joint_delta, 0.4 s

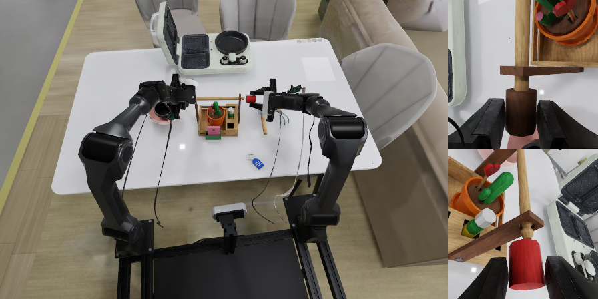R joints -3 108 -65 -91 -56 6, 444 -147 147, 48 79 -39, 71 -9 70, 27. L joints -16 106 -83 -16 34 92, 462 111 151, 53 -31 -79, -82 7 -57, 24. Camera -188 3 885, 50 -3 -87, -7 -100 -1

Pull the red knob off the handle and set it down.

R440484609532466499487 L566486523441516594489
